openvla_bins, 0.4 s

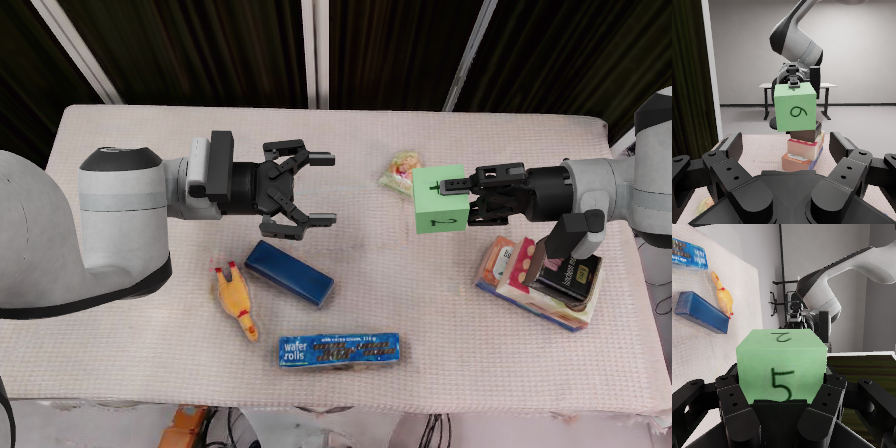R 157 -33 651, -99 6 14, -15 -43 -89, 64. L -7 -50 657, 100 0 5, 2 93 -37, 85. Camera 852, 2 -38 -93

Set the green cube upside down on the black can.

158 136 127 114 179 113 71 125 127 128 128 127 128 254
